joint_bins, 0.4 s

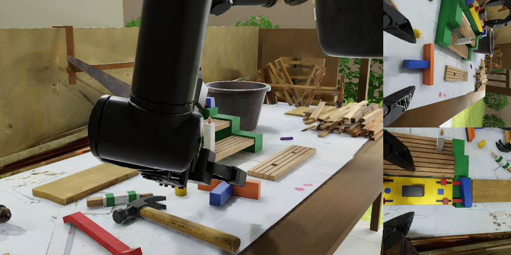R joints -73 -17 82 -84 -15 60 57, 491 17 142, 1 26 -97, 100 0 1, 87. L joints -35 77 -109 -76 36 -58 -24, 187 278 59, 16 -87 -47, -98 -18 0, 92. Camera -233 945 351, 56 -79 -23, -81 -58 0

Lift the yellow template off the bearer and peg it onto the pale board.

128 129 128 128 128 128 128 40 128 128 128 128 128 128 128 255
